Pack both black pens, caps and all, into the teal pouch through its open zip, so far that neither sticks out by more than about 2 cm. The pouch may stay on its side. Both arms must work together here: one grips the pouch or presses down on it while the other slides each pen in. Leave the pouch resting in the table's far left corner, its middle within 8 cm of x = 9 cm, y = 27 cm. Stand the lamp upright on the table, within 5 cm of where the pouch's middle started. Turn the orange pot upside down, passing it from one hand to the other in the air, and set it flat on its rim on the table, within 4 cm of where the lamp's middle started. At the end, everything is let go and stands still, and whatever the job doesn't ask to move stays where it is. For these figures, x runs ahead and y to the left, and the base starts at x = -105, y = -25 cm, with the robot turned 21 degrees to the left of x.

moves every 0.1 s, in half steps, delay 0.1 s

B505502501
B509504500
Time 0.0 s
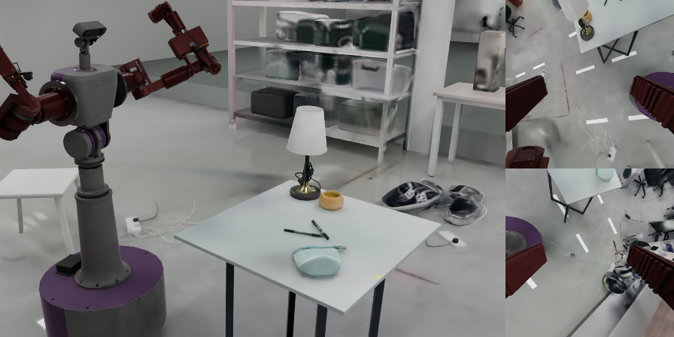C520 R327589631553582480526462411092e235584600 L443588821551584479424532444092e438587892 E500536

R503504501 B514506500
B517507500
B518508499
B518509499
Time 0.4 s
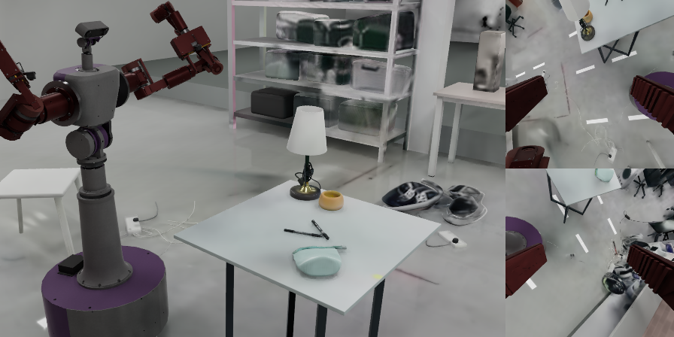C520 R330589630553582480526462411092e237584600 L446588821551584479423532444092e441587892 E500536

B518509499
B518509500
B518509500
B518509499
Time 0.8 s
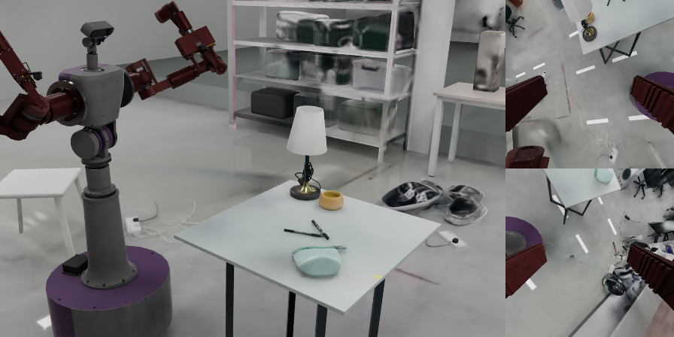C520 R335589631553582480526462411092e242584601 L451588821551584478423532444092e446587892 E500536

B519509499
B519509500
B519509500
B518509499
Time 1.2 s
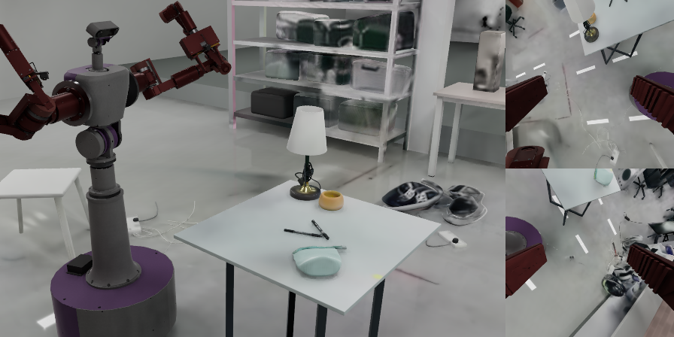C520 R340589631553582480526462411092e247584601 L456588822551584478423532444092e451587893 E500536

B518509499
B518509499
B518509499
B519509499
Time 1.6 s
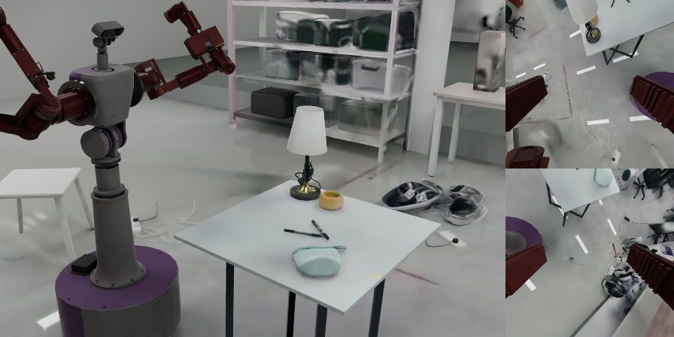C520 R345589631553582480526462411092e252584601 L461588822550584478423532444092e456587893 E500536

B519509499
B519509499
B518509499
B518509499
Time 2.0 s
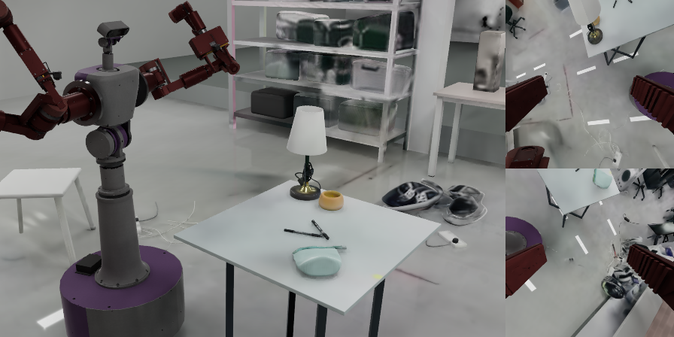C520 R350589632553582480525462411092e257584602 L466588822550584478423532444092e461587893 E500536

B518509499
B518509499
B518508499
B518508500
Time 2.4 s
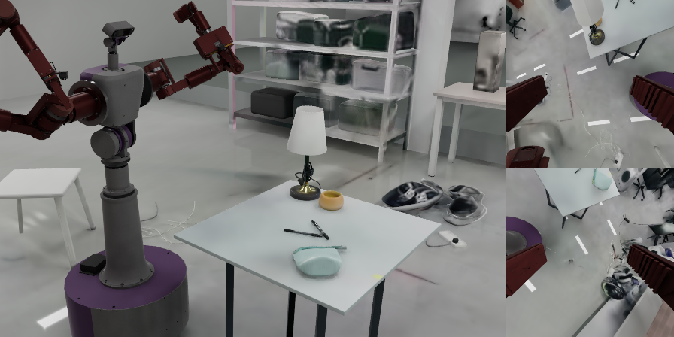C520 R354589632553582480525462411092e262584602 L471588822550584478423532444092e467587893 E500536

B518508500
B518509499
B519509499
B519509499
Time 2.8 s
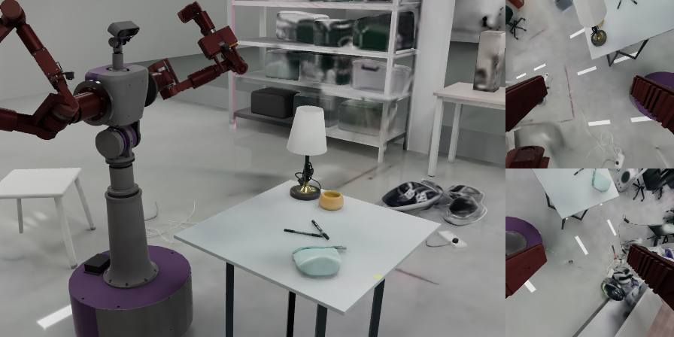C520 R359589632553582480525462411092e267584602 L476588822550584478423532444092e472587893 E500536

B519509499
B518509499
B518509499
B518509499
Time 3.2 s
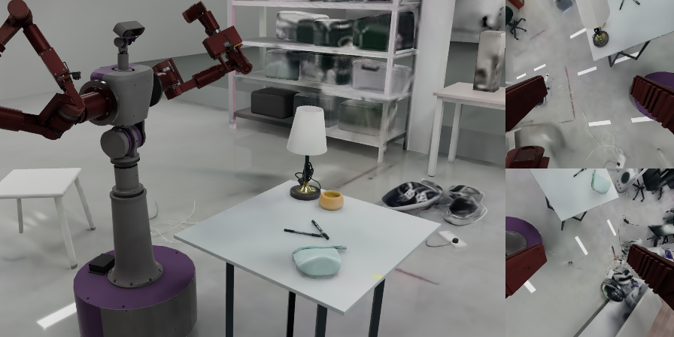C520 R364589632553582480525462411092e272584603 L482588822550584478423532445092e477587893 E500536

B518509499
B518509499
B518509500
B518509500
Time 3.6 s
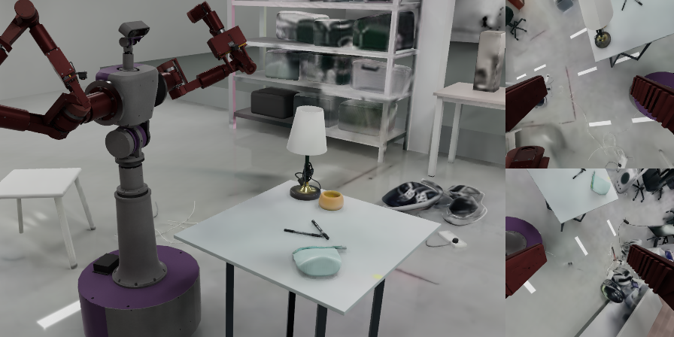C520 R369589633553582480525462411092e276584603 L487588822550584478423532445092e482587893 E500536

B519509499
B519509499
B519509499
B519509499
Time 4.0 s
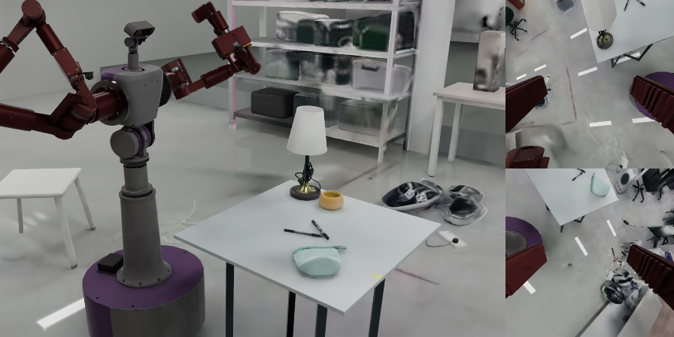C520 R374589633553582479525462411092e281584604 L492588822550584478423532445092e487587893 E500536

B518509499
B518509499
B518509499
B518509499
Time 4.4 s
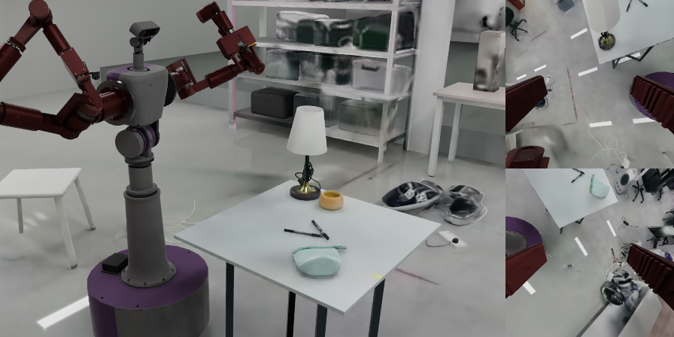C520 R379589633553582479525462411092e286584604 L497588822550584478423532445092e493587893 E500536

B518509499
B518509500
B518509500
B519509499
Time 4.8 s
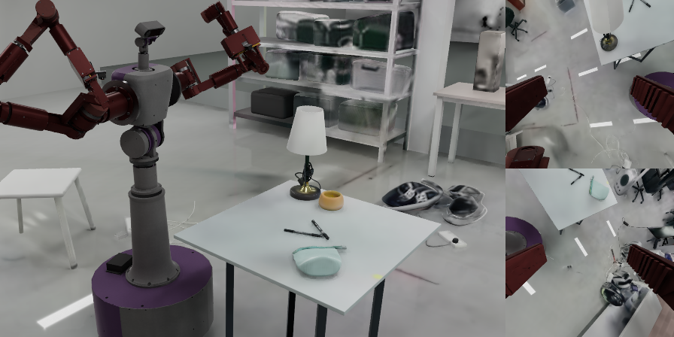C520 R384589633553582479525462411092e291584604 L502588822550584478423532445092e498587893 E500536

B519509499
B519509499
B518509499
B518508499
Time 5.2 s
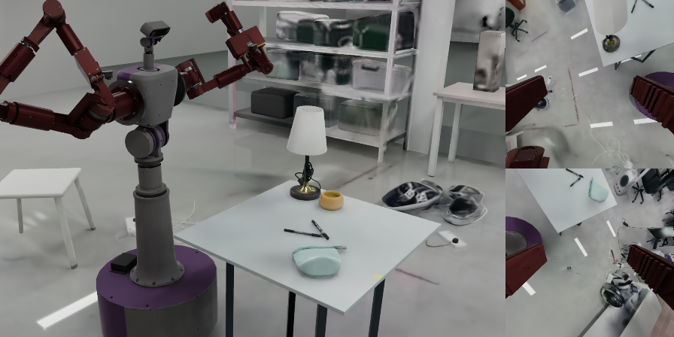C520 R389589633553582479524462411092e296584605 L507588822550584478423532445092e503587893 E500536

B518508499
B518508499
B518509499
B518509499
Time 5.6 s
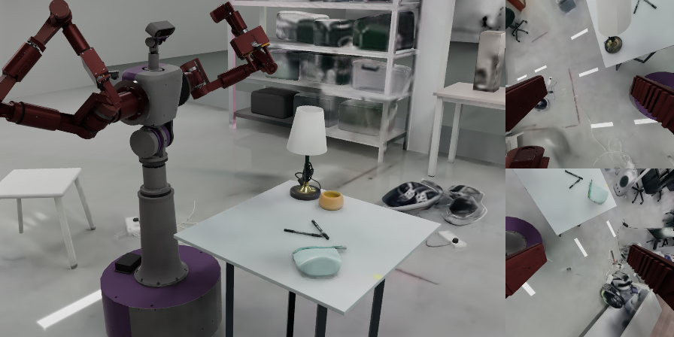C520 R393589633553582479524462411092e301584605 L512588822550584478423532445092e508587893 E500536

B518509500
B519509499
B519509499
B519509499
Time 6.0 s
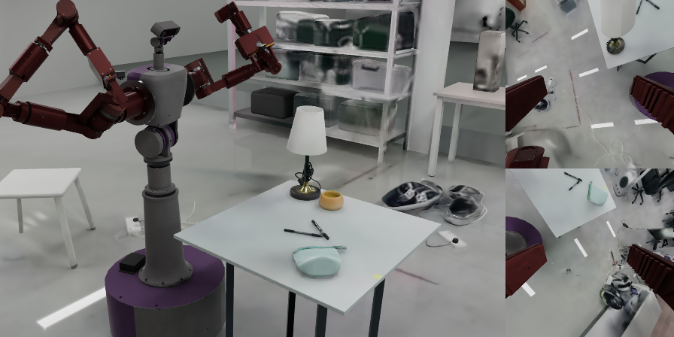C520 R398589634553582479524462411092e306584605 L517588822550584478423532445092e514587893 E500536

B518509499
B518509499
B518509500
B518509500
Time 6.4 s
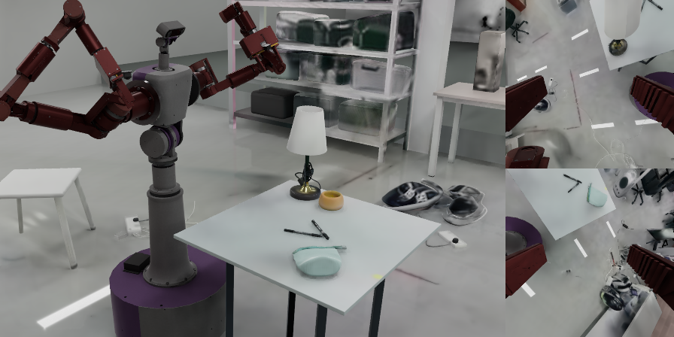C520 R403589634553582479524462411092e310584606 L523588822550584478422532445092e519587893 E500536

B518509499
B518509499
B518509499
B519509499
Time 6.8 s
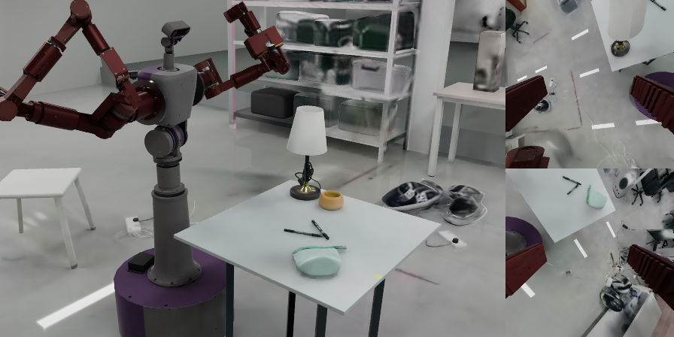C520 R408589634553582479524462411092e315584606 L528588822550584477422532446092e524587894 E500536

B519509499
B519509499
B518509499
B518509499
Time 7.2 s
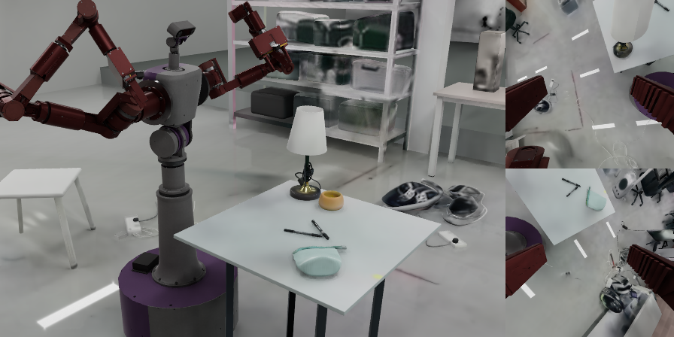C520 R413589634553582479524462411092e320584606 L533588822550584477422532446092e529587894 E500536

B518509499
B518509499
B518509500
B518509499
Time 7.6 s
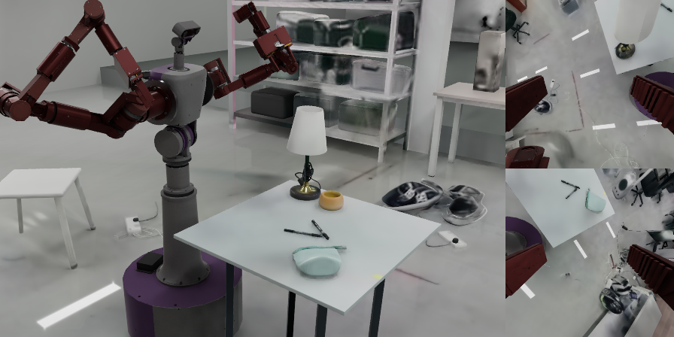C520 R418589635553582479524462411092e325584607 L538588822550584477422532446092e535587894 E500536

B519509499
B519509499
B519509499
B519509499
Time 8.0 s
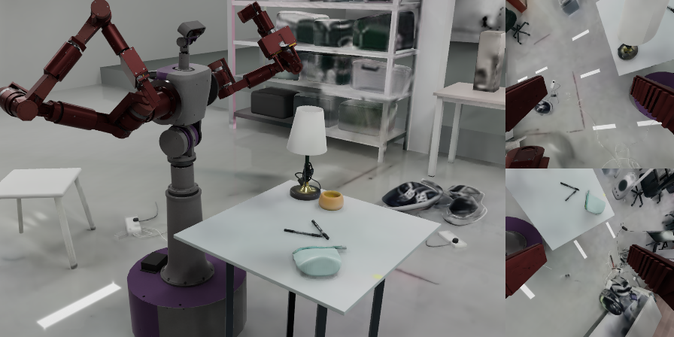C520 R423589635553582479524462411092e330584607 L543588822550584477422532446092e540587894 E500536

B518509499
B518509499
B518509500
B518509499
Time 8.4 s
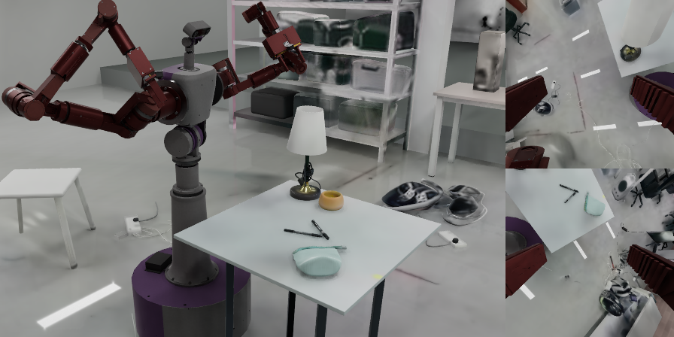C520 R428589635553582479523462411092e335584607 L549588822550584477422532446092e545587894 E500536

B518508499
B518508499
B518509499
B518509499
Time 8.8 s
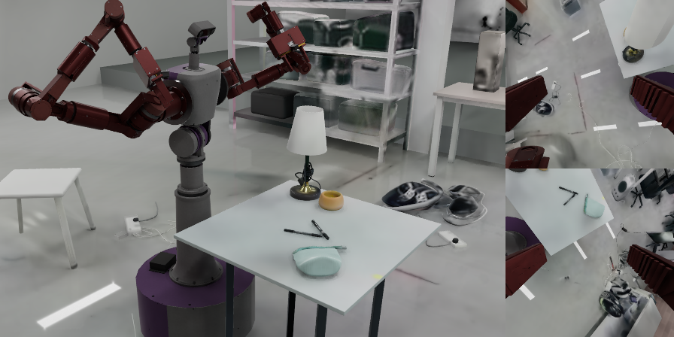C520 R433589635553582479523462411092e340584607 L554588822550584477422532446092e550587894 E500536

B519509499
B519509499
B519509500
B518509499
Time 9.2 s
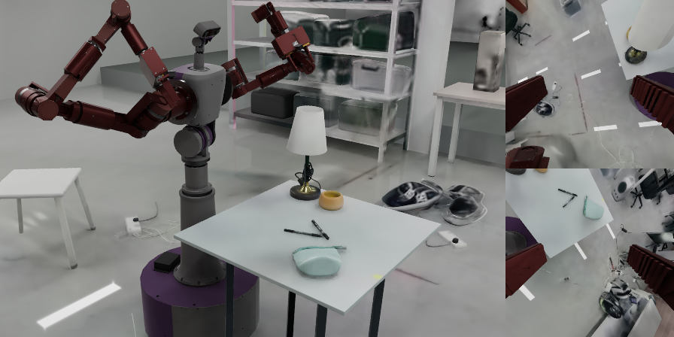C520 R438589635553582478523462411092e344584608 L559588822550584477422532446092e556587893 E500536

B518509499
B518509499
B518509499
B518509499
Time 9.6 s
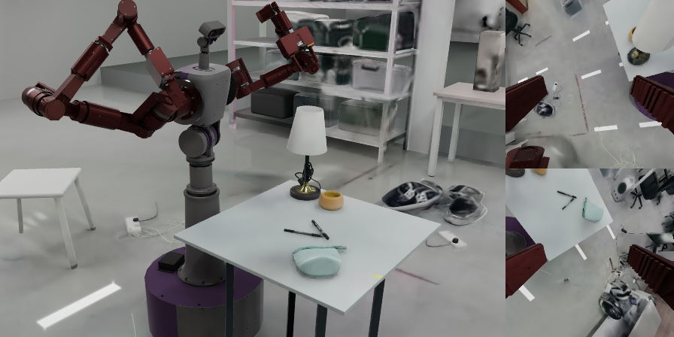C520 R442589635553582478523462411092e349584608 L564588822550584477422532446092e561587893 E500536

B518509499
B518509499
B519509500
B514507500
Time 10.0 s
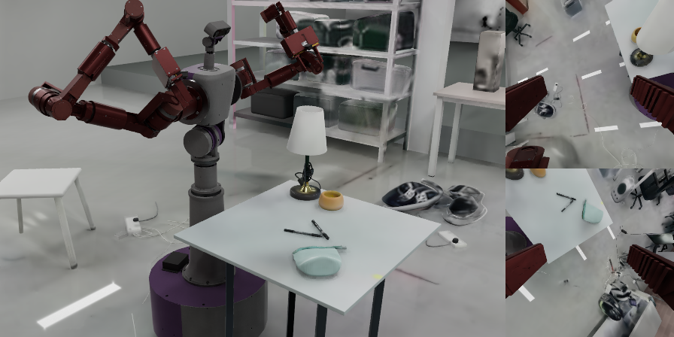C520 R447589635553582478523462410092e354584608 L569588822550584477422532446092e566587893 E500536

B510505500
B505503500
hold
hold
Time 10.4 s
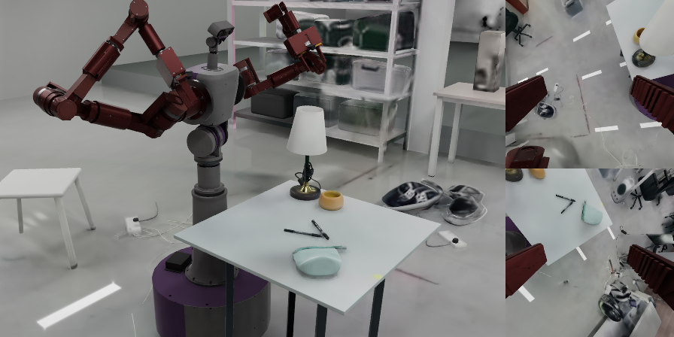C520 R450589635553582478523462410092e357584608 L572588822550584477422532446092e569587893 E500536

hold
R506500493496498506470
R514500486491496510470
R531502469481490522489
R545502457474486534500
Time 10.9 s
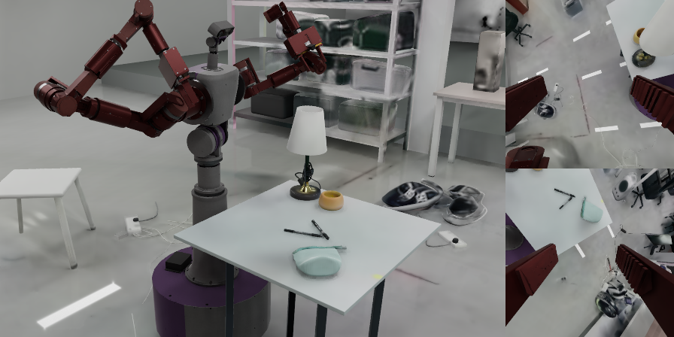C520 R453589633548584475528459414065e358578610 L572588822550584477422532446092e569587893 E500536

R560506445467482543500
R568510437461478549500
R576518440461474554500
R580526445462470558500
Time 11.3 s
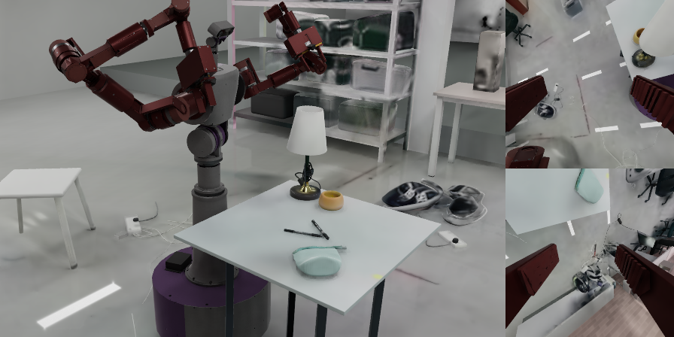C520 R465590621525587458555452432064e370553616 L572588822550584477422532447092e569587893 E500536

R584536452466464561500
R590540456468460560500
R594554465470456561500
R592562472471454563500
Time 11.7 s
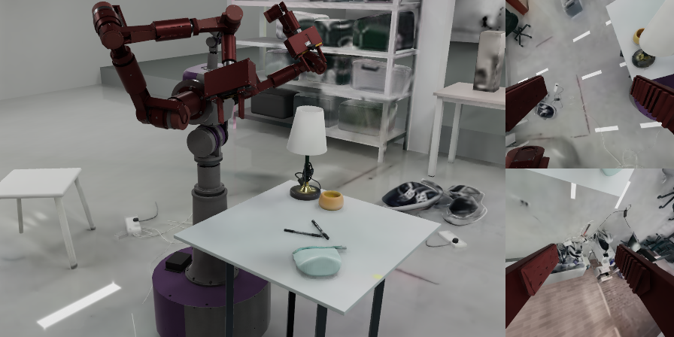C520 R484597610502580440589471464064e399532622 L572588822550583477422532447092e570587893 E500536

R590574484475452561500
R592584494479450562500
R590598506484448562500
R589602513485448560500
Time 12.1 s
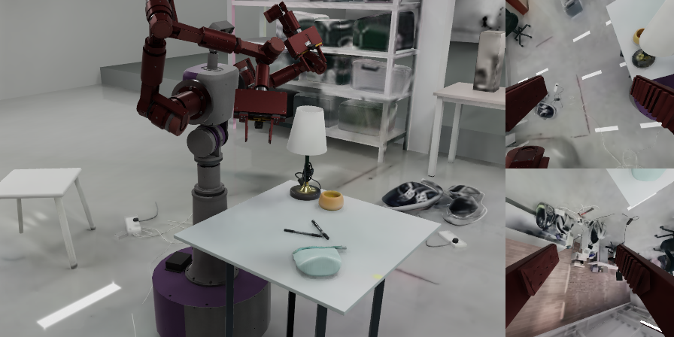C520 R504613607493566425599513503064e435527628 L572588822550583477422532447092e569587893 E500536

R580608523487448559500
R573610532490450556500
R560612539492452552500
R551616549494452550500
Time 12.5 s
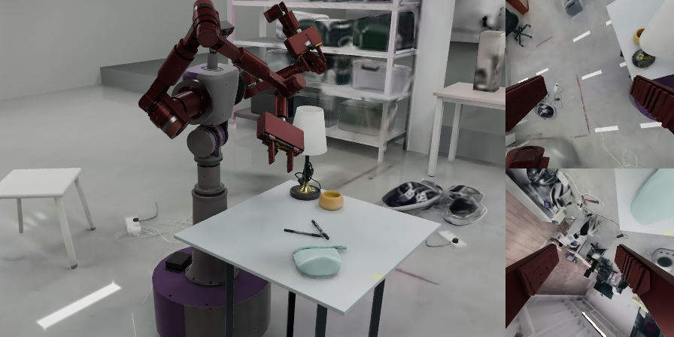C520 R520636613498557418577554535064e466534636 L572588822550583477422532446092e569587893 E500536

R541616557497454546500
R533620562498456544500
R530624566498456544500
R529624568498456544500
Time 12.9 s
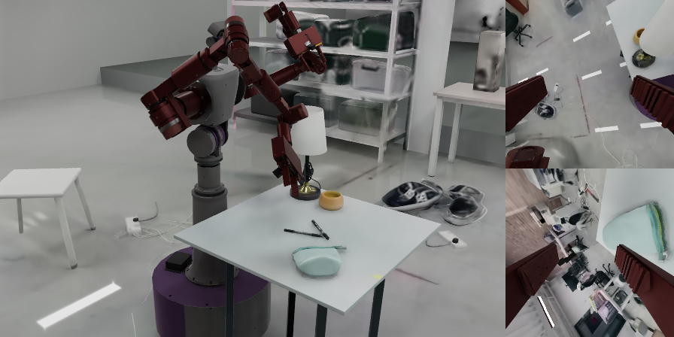C520 R530661625507555417538576553064e488548645 L572588822550583477422532446092e569587893 E500536

R527620564500456543500
R527618563500458543500
R523598521500472528500e543588496
R519584482499484515500e526578466
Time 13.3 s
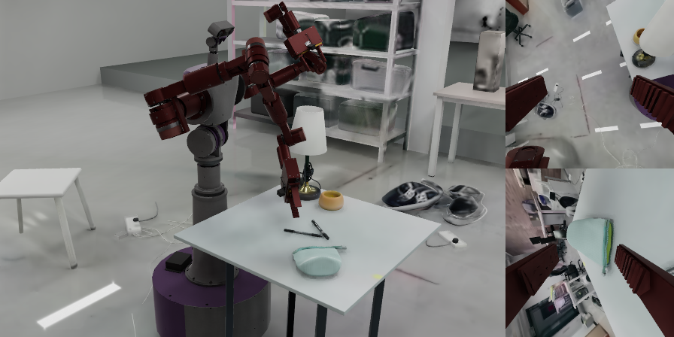C520 R536686637516558420495581558064e502565653 L572588822550583477422532446092e569587893 E500536

R509554469498494507500
R505532468
R504514483
R500506496e498508484
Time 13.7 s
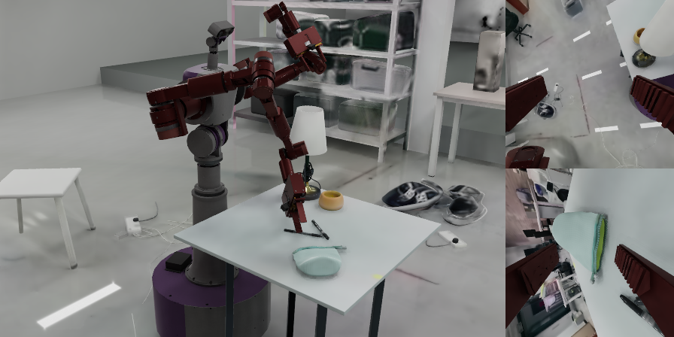C520 R539695632517558420489581557064e506575648 L572588822550583477422532446092e569587894 E500536

Re497506486
hold
hold
hold
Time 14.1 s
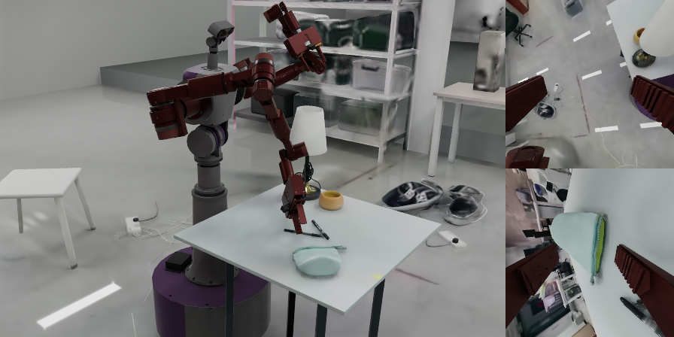C520 R539696631517558420488581557064e506576647 L572588822550583477422532446092e569587894 E500536

R506504493502500499479
R510510487502500499479
R521520477500502500492
R531530469
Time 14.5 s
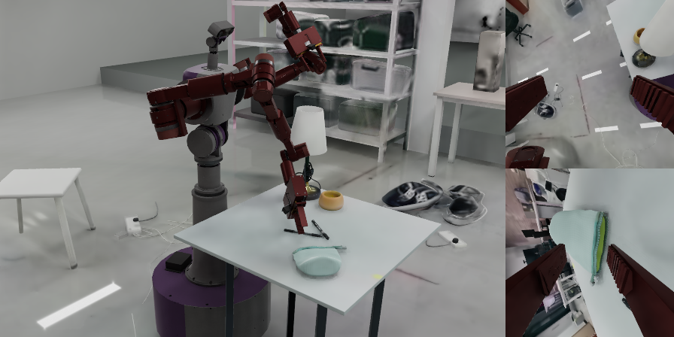C520 R541697630517559421489581558045e506577645 L572588822550583477422532446092e569587894 E500536

R526530468e500534472
R517526472e497530471
R508524471
R503518475
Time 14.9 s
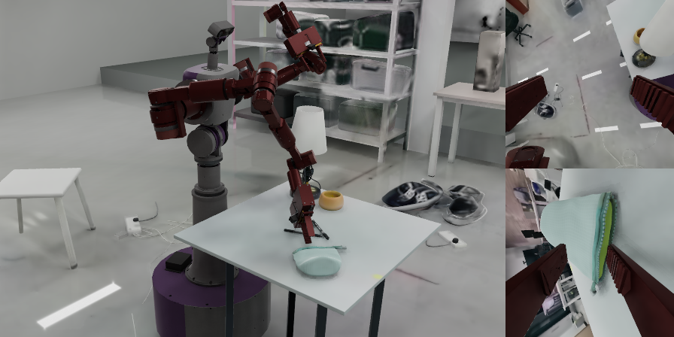C520 R546703623516559421489581558043e506583641 L572588822550583477422532446092e569587894 E500536

R504516477
R503516475
R503510480
R502504484
